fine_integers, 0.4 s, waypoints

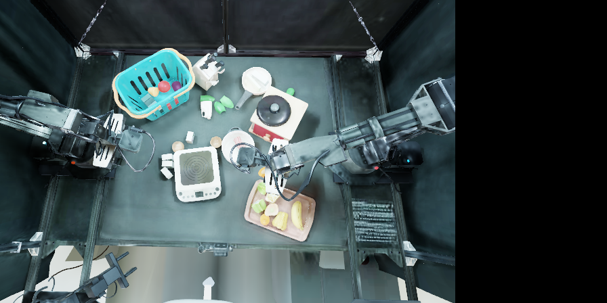R -86 -146 124, 4 10 -99, -98 18 -2, 34. L -32 283 151, -4 -25 -97, 99 -16 0, 63. Camera -234 -28 876, 27 2 -96, 2 -100 -1
-8575,-14607,12433,-19522,23392,808,3402,-3171,28258,15084,22602,19151,-2942,6280

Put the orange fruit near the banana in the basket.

1964,-1613,17840,-17558,22012,3174,0,-3148,28271,15075,22580,19152,-2954,6280
